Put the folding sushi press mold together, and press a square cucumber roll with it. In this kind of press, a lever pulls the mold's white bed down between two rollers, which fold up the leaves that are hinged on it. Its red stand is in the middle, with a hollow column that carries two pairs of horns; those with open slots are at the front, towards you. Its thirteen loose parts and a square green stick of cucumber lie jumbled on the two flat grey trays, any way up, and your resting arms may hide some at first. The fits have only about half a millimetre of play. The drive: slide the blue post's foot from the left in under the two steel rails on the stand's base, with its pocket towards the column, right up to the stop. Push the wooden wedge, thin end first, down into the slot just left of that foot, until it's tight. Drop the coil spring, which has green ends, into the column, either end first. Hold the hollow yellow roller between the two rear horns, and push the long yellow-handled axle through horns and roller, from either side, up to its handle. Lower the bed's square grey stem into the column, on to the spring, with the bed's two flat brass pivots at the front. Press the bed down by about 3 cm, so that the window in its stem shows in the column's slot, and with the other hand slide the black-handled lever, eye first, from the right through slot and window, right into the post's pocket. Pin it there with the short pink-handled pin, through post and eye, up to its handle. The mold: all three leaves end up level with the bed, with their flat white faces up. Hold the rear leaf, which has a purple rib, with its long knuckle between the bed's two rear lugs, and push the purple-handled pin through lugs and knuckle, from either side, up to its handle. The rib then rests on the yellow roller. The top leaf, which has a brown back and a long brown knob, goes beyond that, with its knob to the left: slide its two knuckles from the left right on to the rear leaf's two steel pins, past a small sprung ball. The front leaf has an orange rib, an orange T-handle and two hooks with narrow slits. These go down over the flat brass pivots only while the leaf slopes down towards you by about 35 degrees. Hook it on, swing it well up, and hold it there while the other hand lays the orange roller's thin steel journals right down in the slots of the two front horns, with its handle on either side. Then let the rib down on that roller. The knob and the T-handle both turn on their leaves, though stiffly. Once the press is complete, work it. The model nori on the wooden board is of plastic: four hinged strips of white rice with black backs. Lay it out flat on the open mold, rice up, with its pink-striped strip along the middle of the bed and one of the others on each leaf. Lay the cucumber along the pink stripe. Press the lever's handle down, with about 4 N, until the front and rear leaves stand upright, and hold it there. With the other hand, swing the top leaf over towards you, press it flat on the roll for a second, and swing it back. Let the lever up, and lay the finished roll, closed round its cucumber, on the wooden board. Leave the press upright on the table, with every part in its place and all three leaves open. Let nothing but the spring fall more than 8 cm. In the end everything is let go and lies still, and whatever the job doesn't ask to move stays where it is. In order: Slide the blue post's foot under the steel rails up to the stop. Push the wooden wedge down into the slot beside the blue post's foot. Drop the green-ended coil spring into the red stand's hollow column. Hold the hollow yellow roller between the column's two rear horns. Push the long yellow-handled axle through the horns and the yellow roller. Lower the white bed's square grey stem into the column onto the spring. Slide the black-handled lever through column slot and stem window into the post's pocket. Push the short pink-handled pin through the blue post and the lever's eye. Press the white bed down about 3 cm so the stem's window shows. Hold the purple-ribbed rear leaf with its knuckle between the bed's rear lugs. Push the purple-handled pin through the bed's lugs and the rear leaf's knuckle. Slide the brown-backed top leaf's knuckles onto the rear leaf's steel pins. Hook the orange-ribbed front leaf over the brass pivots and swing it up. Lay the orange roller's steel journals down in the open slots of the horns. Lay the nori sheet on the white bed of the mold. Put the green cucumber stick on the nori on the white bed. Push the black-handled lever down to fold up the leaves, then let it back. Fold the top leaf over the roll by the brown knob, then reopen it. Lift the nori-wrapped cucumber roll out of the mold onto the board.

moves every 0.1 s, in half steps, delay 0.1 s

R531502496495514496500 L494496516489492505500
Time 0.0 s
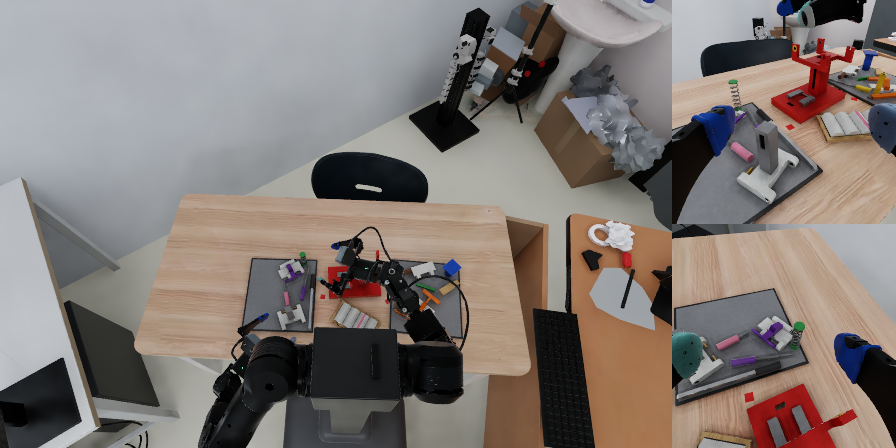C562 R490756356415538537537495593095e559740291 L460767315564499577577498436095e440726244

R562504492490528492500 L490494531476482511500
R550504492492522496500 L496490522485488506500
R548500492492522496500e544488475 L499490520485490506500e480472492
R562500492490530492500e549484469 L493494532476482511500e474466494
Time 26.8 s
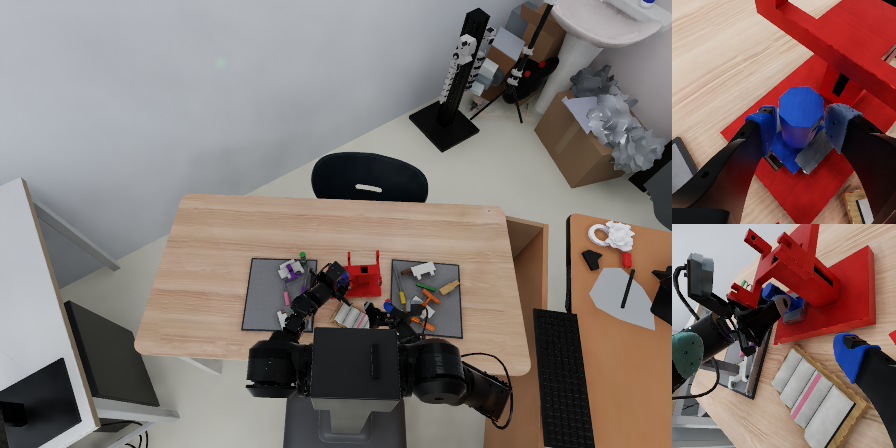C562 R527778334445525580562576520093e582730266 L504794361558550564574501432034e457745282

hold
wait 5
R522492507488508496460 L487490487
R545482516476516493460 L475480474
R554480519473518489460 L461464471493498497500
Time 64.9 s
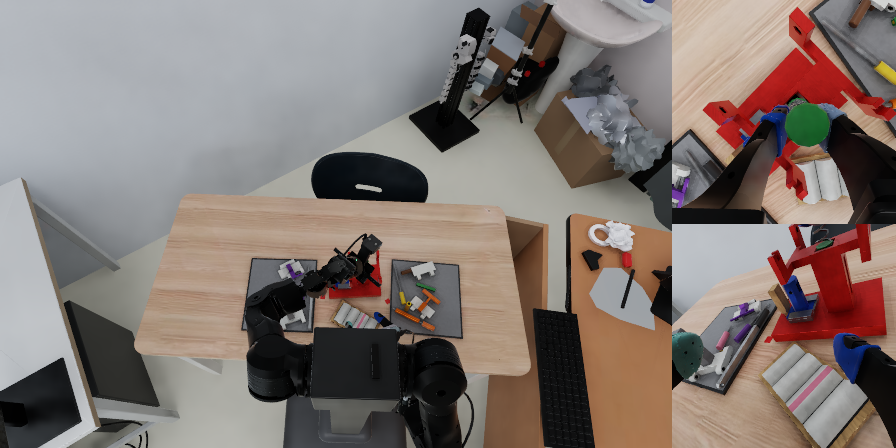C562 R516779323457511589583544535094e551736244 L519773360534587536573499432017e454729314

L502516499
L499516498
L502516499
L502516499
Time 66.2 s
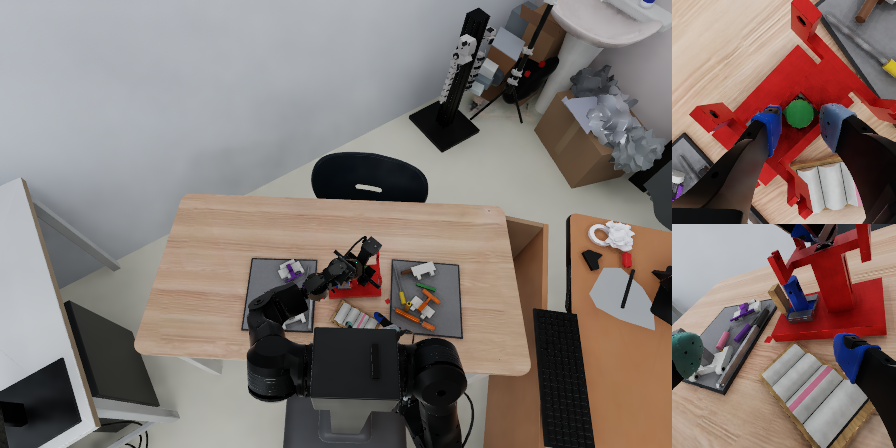C562 R516779323457511589583544535094e551736244 L519778360534587536573500432028e455731312

hold
hold
hold
R522502504498490489460 L494484495
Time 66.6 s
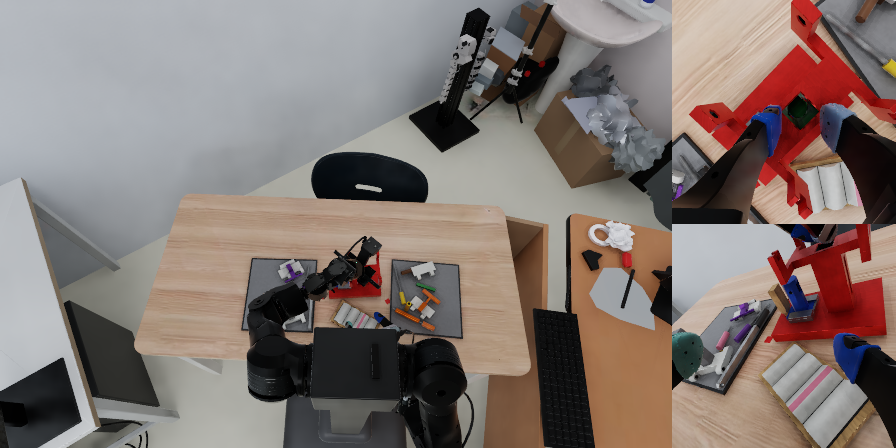C562 R516779323457511589583544535094e552736244 L519778360534587536573500432028e455731312

R544504508494480477460 L489466491
R559500515495476472460 L484442487503504493500
R553498517495476475468 L480430485502506489500
R533496513499484484481 L485450493504504492500
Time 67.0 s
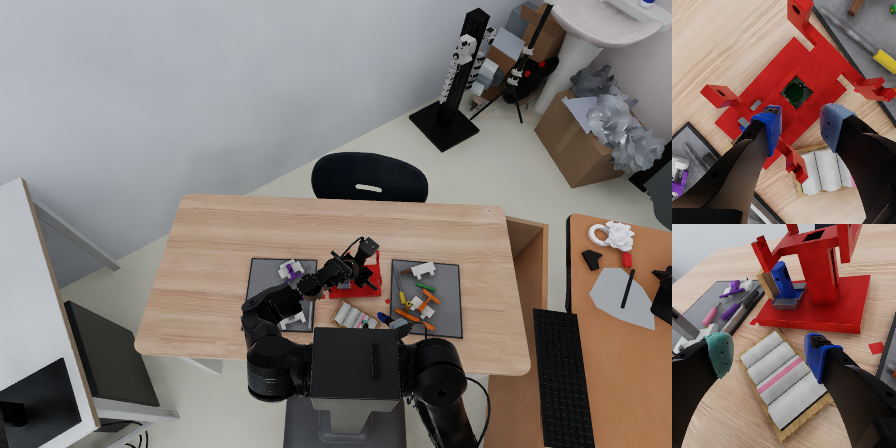C562 R524781324447523582583534544043e560734245 L516772357536587534572498431028e451730311

R529494514500486486493 L489448495504508488500
R530500509495484482500 L483436490501514480500
R537498511496484481500 L477434494504512481500
R535498512498484482500 L479434495504510481500
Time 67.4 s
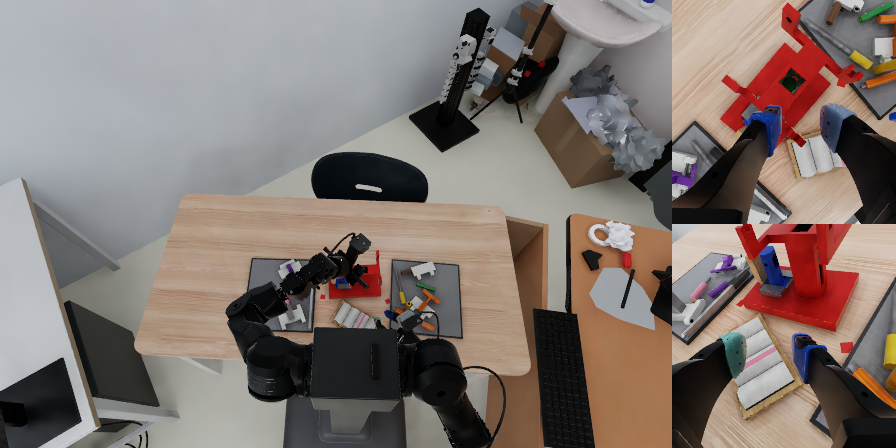C562 R530782326442532575581525553030e568732248 L512761355546583532567491427028e443727309

R537500511495482482500e552482530 L482428491501514477500
R537500511496484483500e552480530 L479432495504512481500
R537504508495478479500 L490462500503504491500
R544510508492476474500 L498486501e501504497
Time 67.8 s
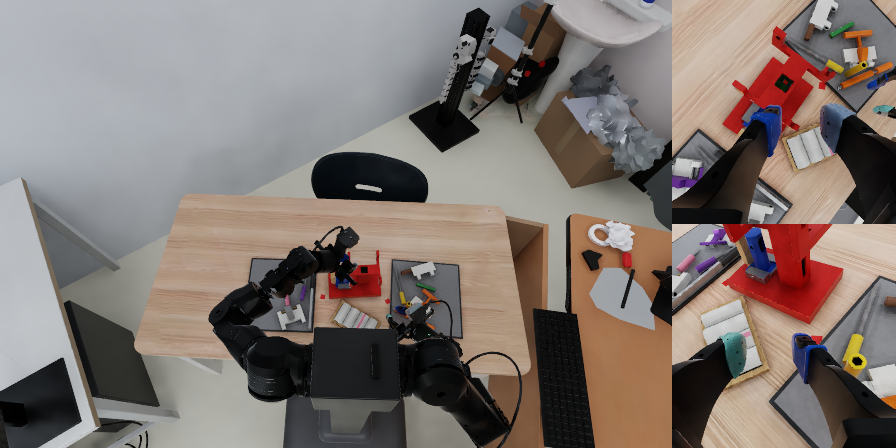C562 R538782328438542566577517562030e577729253 L508749354559576529560483422028e436724306

R557508512492474471500 L502496499
R554508512494476473500e549466547 L502496499
R537506508495486482500e540470538
R528508502494486485500 L503498498
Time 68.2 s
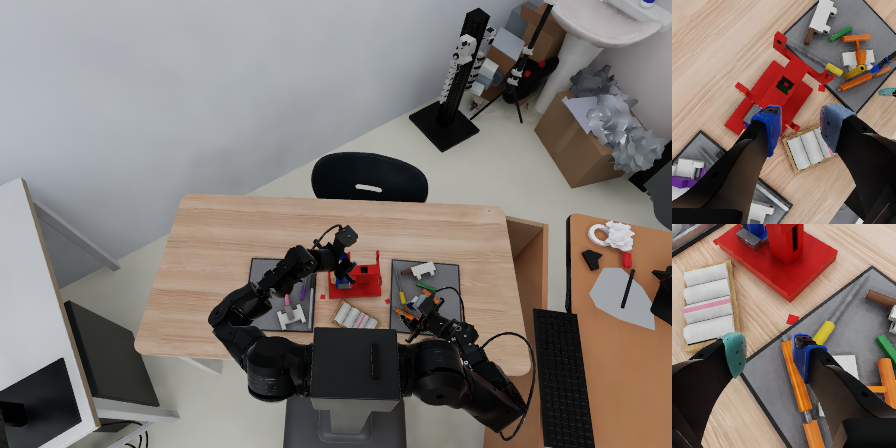C562 R548783330437556553568507573030e585725260 L508748354559575529560483422028e436724306

R524508500494486485500
R529506504496486483500
R522506504497488488500e520478530
R515510504496492491500e518482529
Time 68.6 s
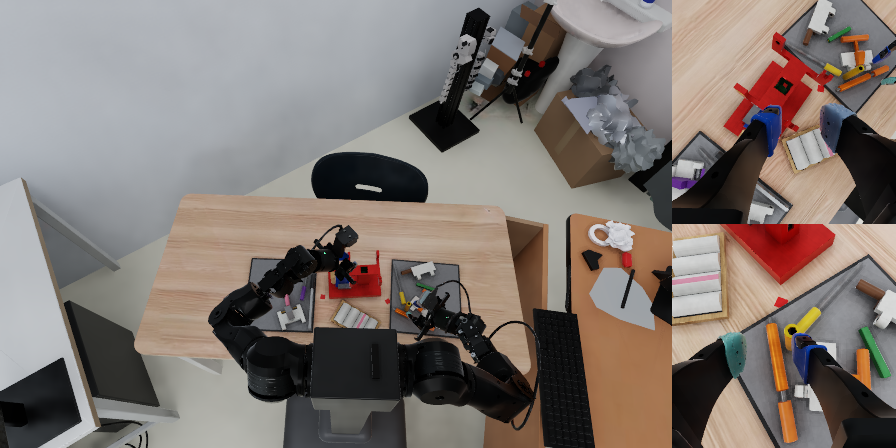C562 R552784331438564546561503579030e588722265 L508748354560575529559483421028e436724306

R511512505496494491500
R505514507497494492500
R504514509498494494500
R501514509497494495500e503498525
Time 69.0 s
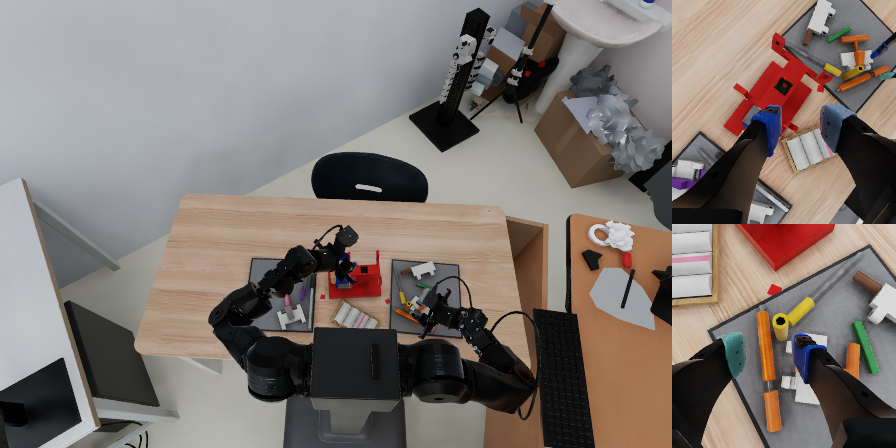C562 R555786332440568542558501582030e590720269 L508748354560575529559483421028e436724306

R501510504e507492524
R503506501
R504502499
hold
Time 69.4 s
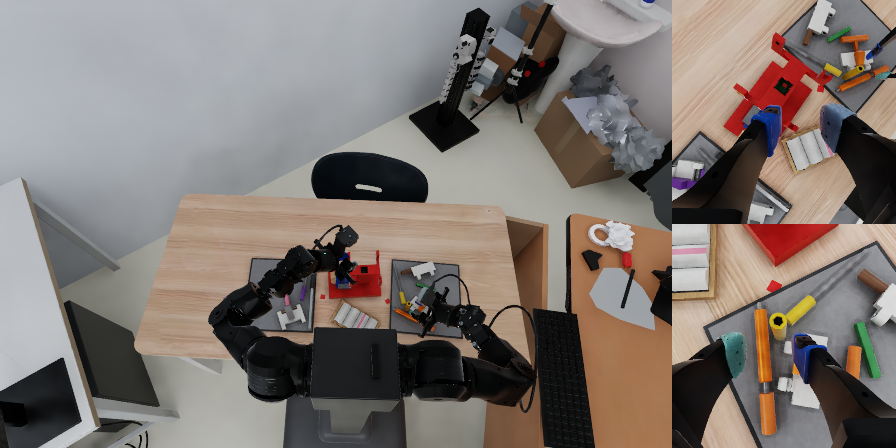C562 R554788333440570539555501583030e590720272 L508748354560575529559483421028e436724306

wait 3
R493512512
R487524523502500499500
R479526522
R480522514
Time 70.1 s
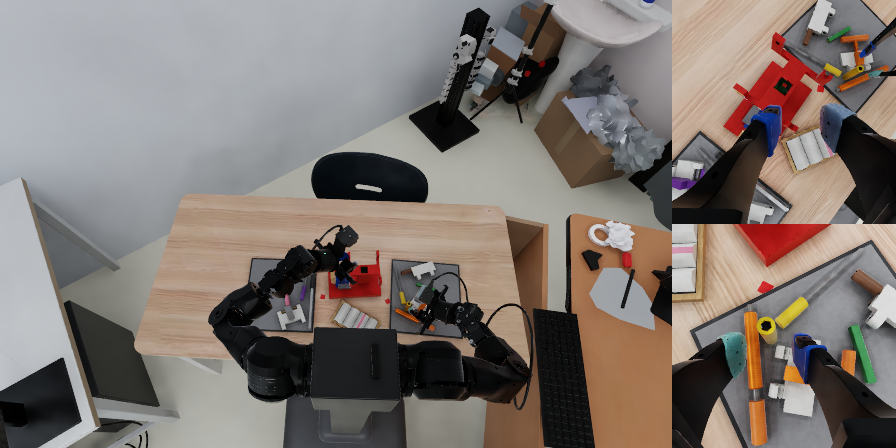C562 R554790336441570540556500583030e589722274 L508748354560575529559483421028e436724306

R484516509e496504519
R485514506e499500520
R491510501500500500469
R498504501500502500469
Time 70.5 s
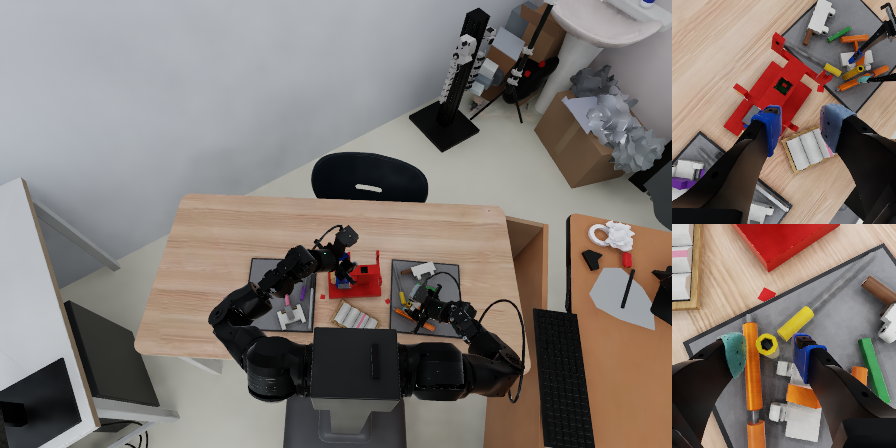C562 R551794337441570540556500583023e587724277 L508748354560575529559483421028e436724306

R497486499500500500483
R496470498500500500487
R496450498501498502487
R495438496501498502487e531452496
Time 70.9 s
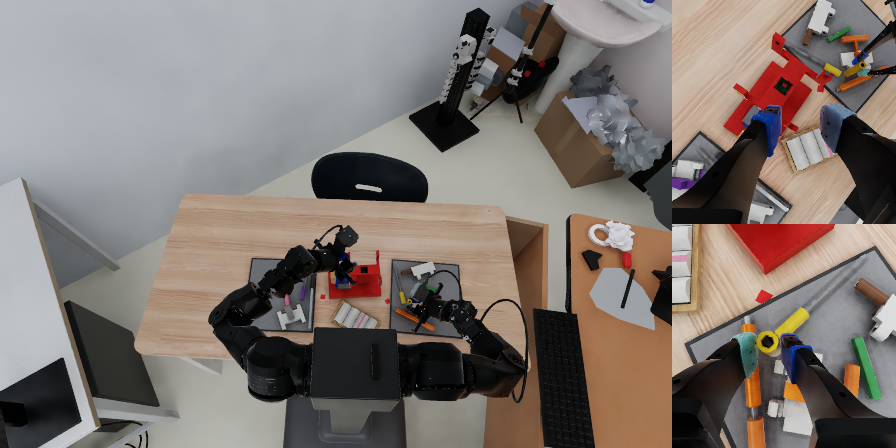C562 R551790338442571540557500582013e589722277 L508748354560575529559483421028e436724306

R493458497e523464501
R492488496
R492500496
R493498497
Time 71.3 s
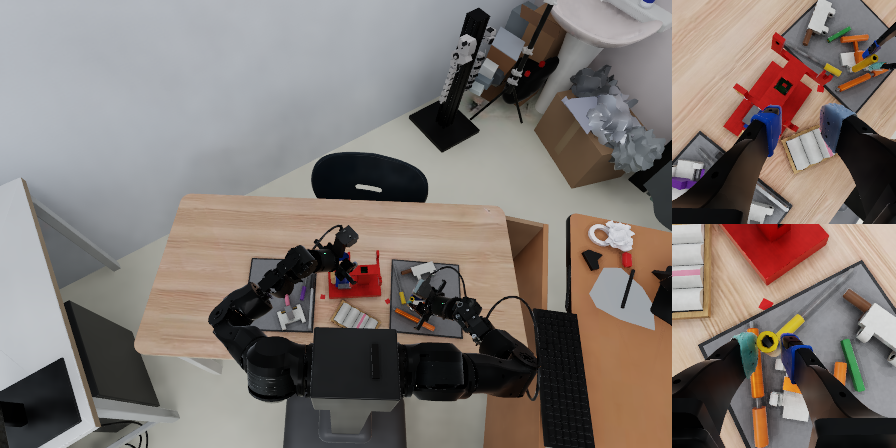C562 R552784337442570541557500582013e592716276 L508748354560575529559483421028e436724306

R494498499
R492500498
R494500499
hold
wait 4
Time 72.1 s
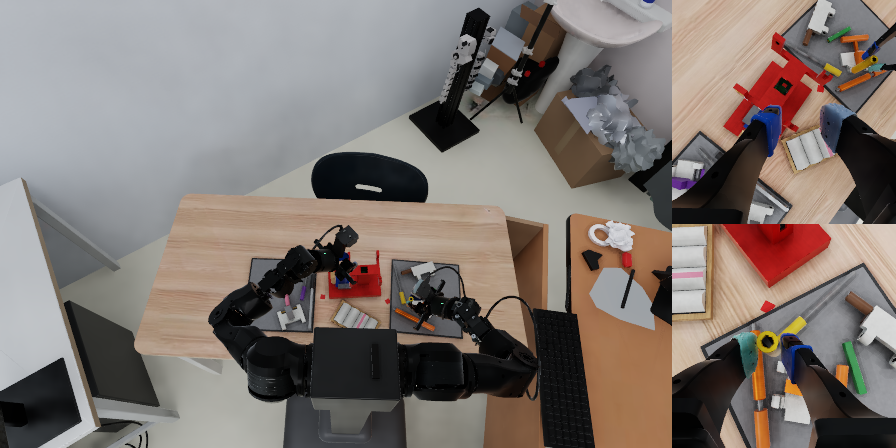C562 R551784337441570540556500583013e592716276 L508748354560575529559483421028e436724305

hold
R488484501501502516490 L504506492511510495500
R476468500503506532490 L509514482523520491500
R476462500502508538490 L509520474525522490500
R478462500503508537490 L511520473524524489500
R479462505505510535490 L511518473524524489500
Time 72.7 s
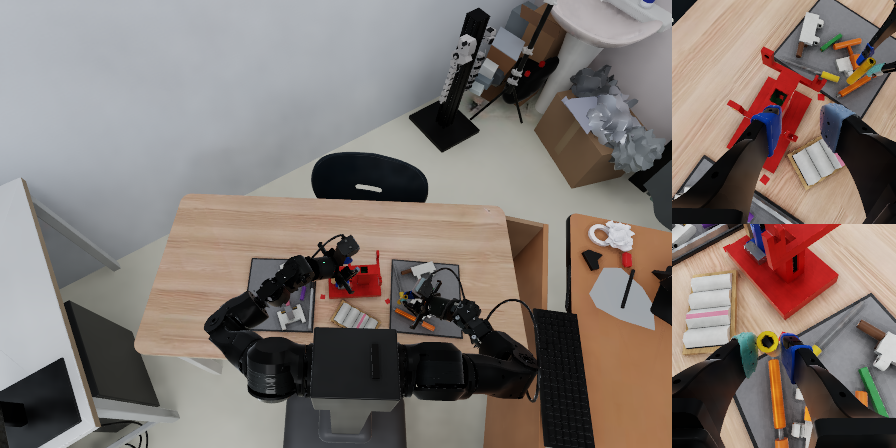C562 R545777337429555544558511581013e592717276 L511750351569565532547493412028e433726301

R478464503503510537490 L509518474524522489500
R477462501502510538490e501500504 L509518474524522489500
R478462503503510537490e500500507 L507522476522522490500
R478466500504506534490 L506524477522522490500
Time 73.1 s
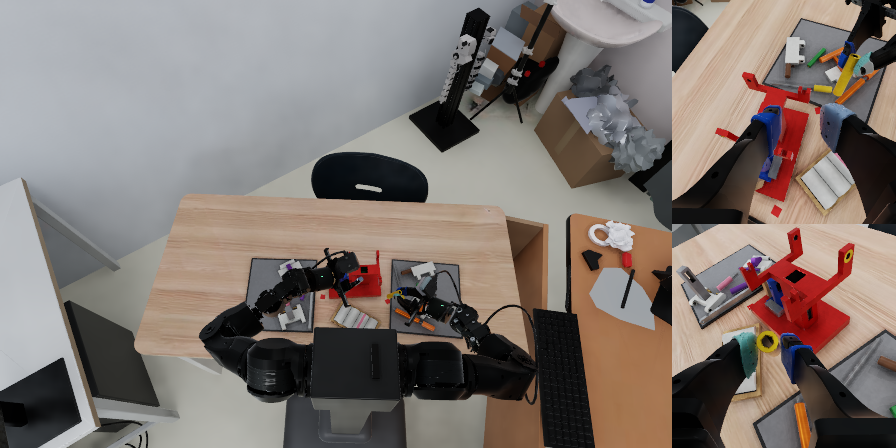C562 R539768338419532550558525577013e592718275 L514752345580552531531508405028e431727296

R479460505503508537490 L507522478522522490500
R475462503503508537490 L507520478522520490500
R477468499503506532490 L506518481519516492500
R483476500501504523490 L504516485513514494500
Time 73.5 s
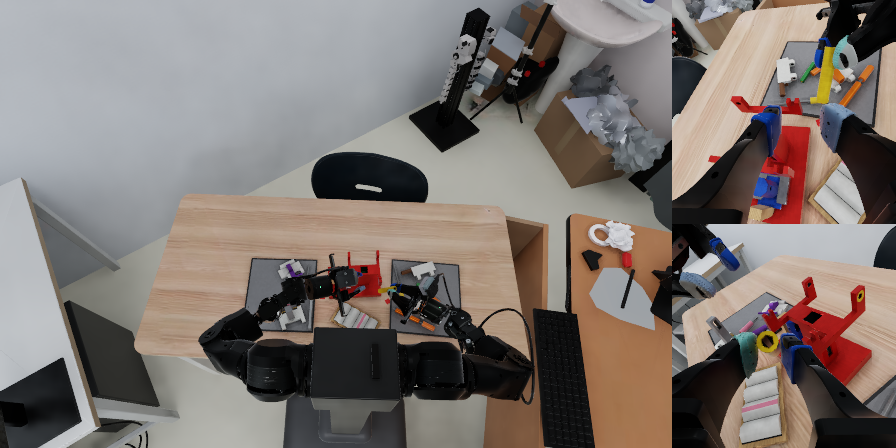C562 R535761339417510555554537576013e591719275 L516754341588540526518523404028e431728293

R486482500500504514490e501498509 L505512489510510493500
R486484500501504512490e503494512 L503510493508508497500
R485490496502500506490 L503510493506506498500
R493490500502502503490 L501508497506506498500
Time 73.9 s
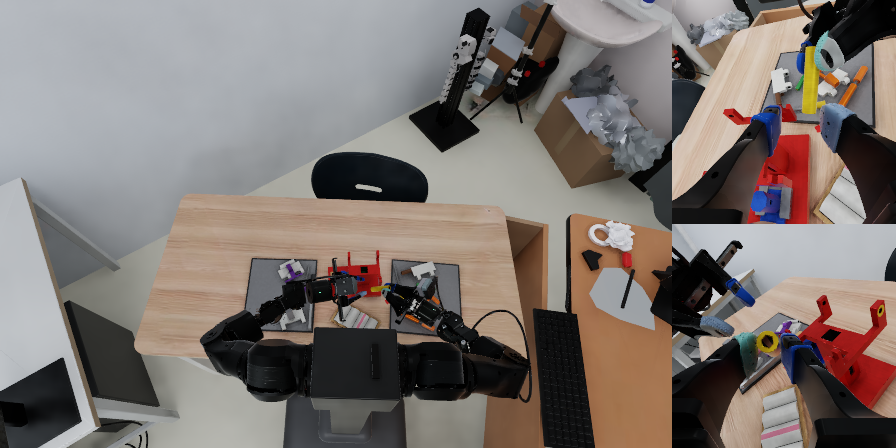C562 R531757338418500557551543574013e590721276 L517756339591535522511530405028e431728292

R491488501502502506490 L499508496505506497500
R490490500500502507490 L501508497506504498500
R490490500502502506490 L502506496506504498500e498494508
R492492498 L501504497e497492509
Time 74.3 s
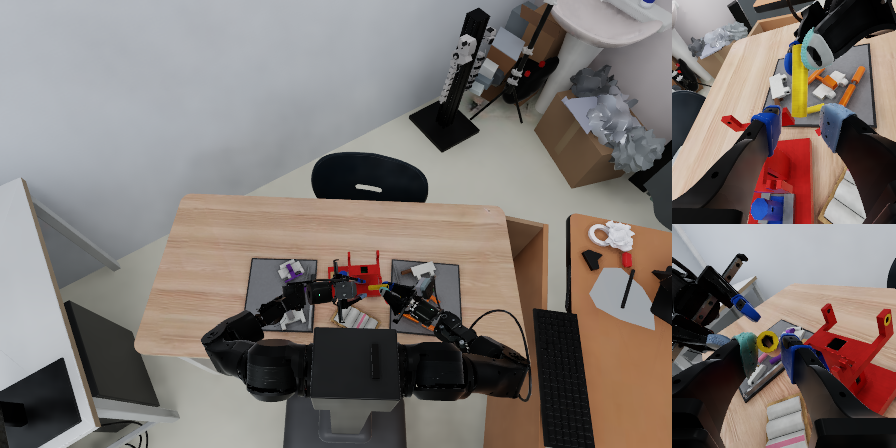C562 R529755339418497557551543575013e590721276 L518757337593532519508534406028e431729293

R496498498e503494508 L497504502
Re504494509 L494500509
L496500508
R508498504 L496500508
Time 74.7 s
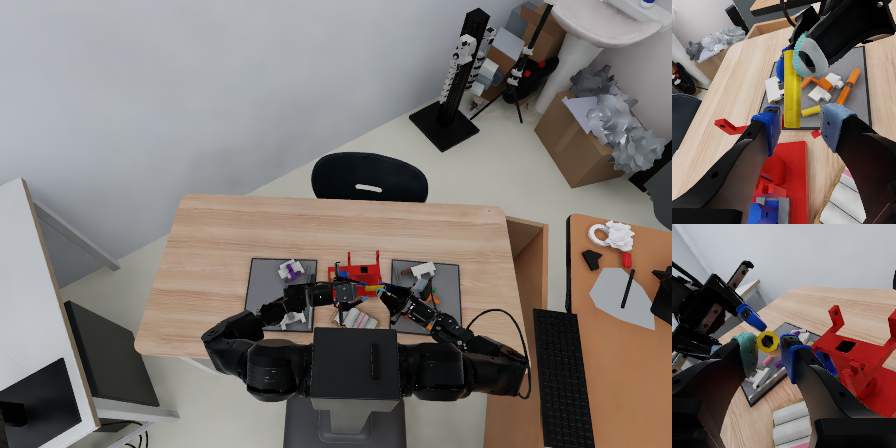C562 R527755338418495557550545575013e590721277 L519758336593531518507534406028e431728293

R507500503 L495500506
R504500502 L498502504
hold
hold
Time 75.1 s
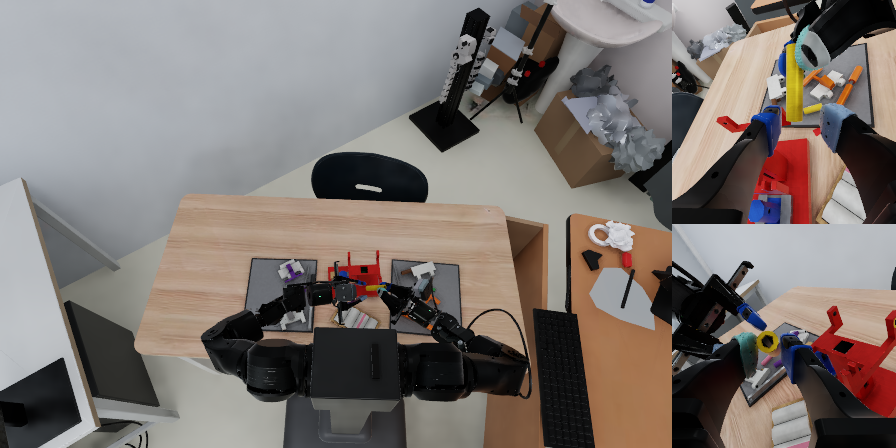C562 R528755338418495557550544575013e590720277 L518758337593532519507534406028e431728293

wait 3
L511502505502500499500
L520506511503500498500
L522506511
L512506507
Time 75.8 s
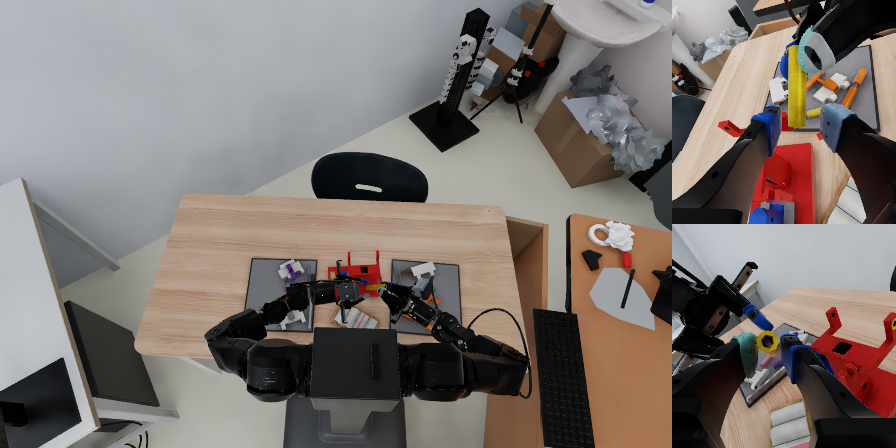C562 R528754338418495558550544575013e590720277 L521759338593530519508535407028e433729294

L509504503
L511506502
L514506503
Re503492512 L509506503
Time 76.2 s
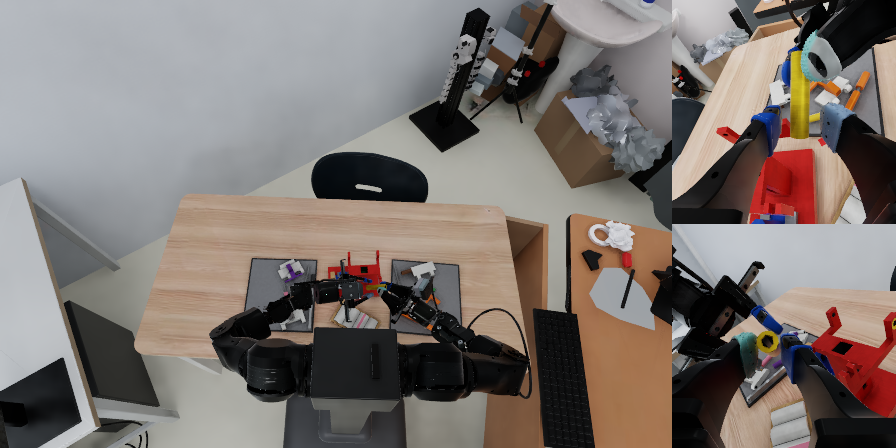C562 R528754338418495558550544575013e590720278 L523759339594530519508535407028e435731296

Re503492512 L509506503
L512506504
L509504503
L504502502501500502472
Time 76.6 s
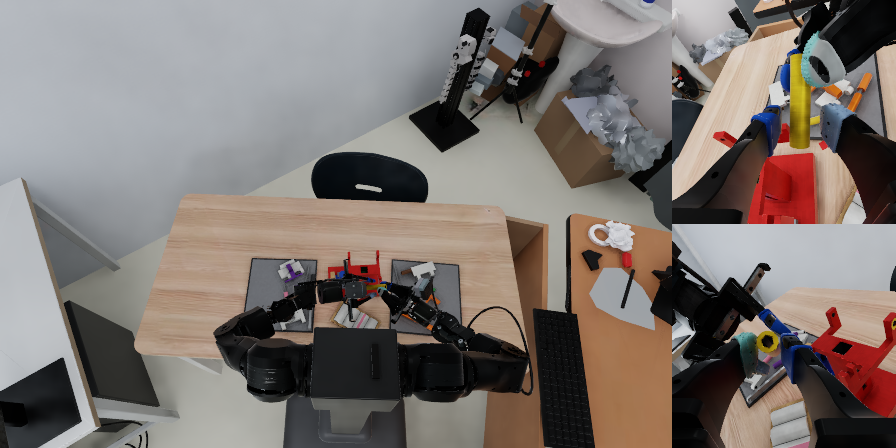C562 R528754338418495558550544575013e590720279 L525760339594530519508535407028e437732296

L500502500501500502472
R500500500500500500514 L500502500501500502486
R500500500500500500512 L500502500501500502487
R500500500500500500509 L500502500500500500487
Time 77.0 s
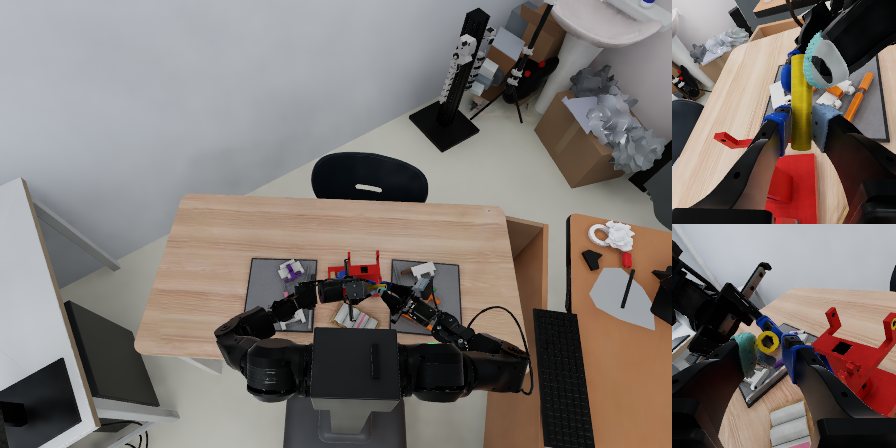C562 R528754338418495558550544575019e590719279 L525760339593530519508536407013e437732297

L502500499500500500487
hold
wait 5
R515504487
R534508475
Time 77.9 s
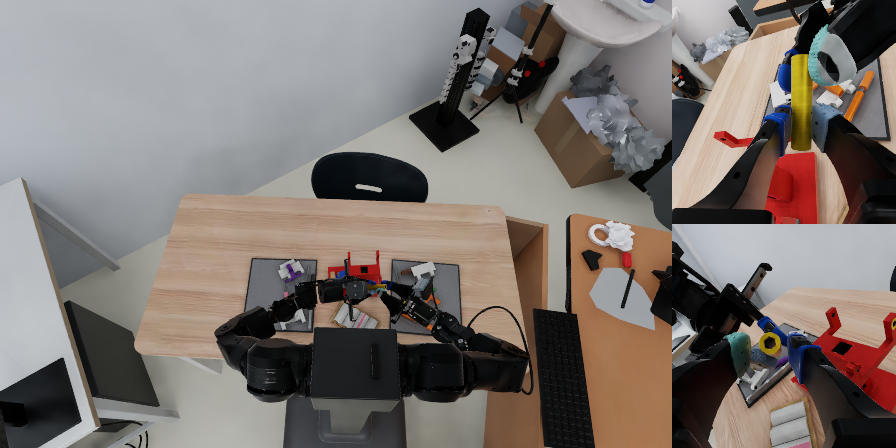C562 R528754338419495558550544575024e591719279 L525760340593531520508536407013e437732297

R543520468492502491500
R543530471485506486500
R531534486481510479500 L494504523496496512490
R518540495477514477500 L488510547494492526490
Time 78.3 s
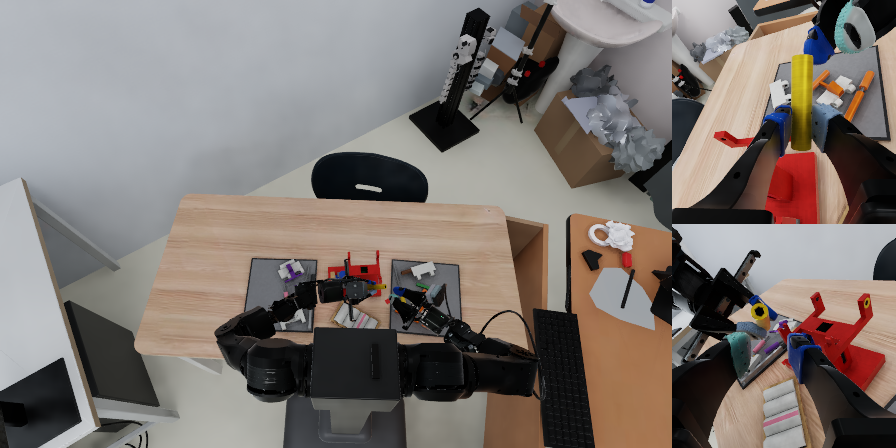C562 R537758334421504561557543570024e593714276 L525761340592533520507535407013e438732297

R512540499478514474500 L486508561496490529490
R509542499478512474500 L484510565495490532490
R508538502479514476500 L483514560494490533490
R508536504479514476500 L482510563494490531490
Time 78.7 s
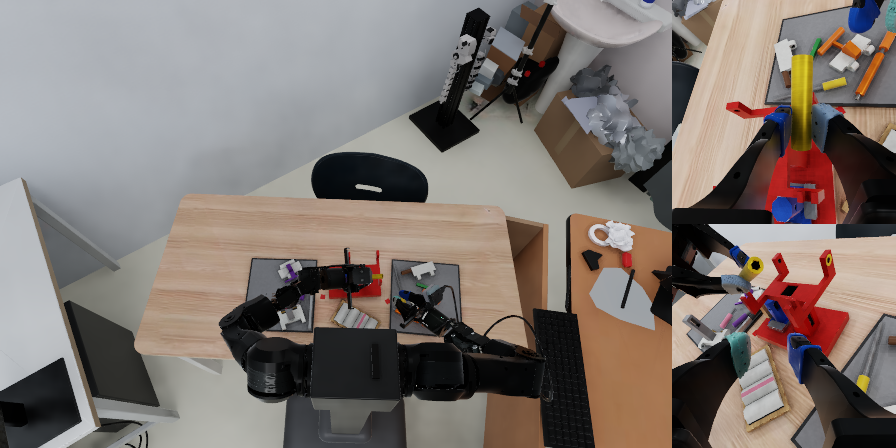C562 R541766336432528567572540556024e595711275 L523765350581554523505532405013e440730303

R508536504478512474500 L483512560493490532490e522470553
R509536506478514474500 L483514560494490533490e526464555
R508534509481514476500 L483516560495492535490
R504534509481514476500 L482518558494490533490
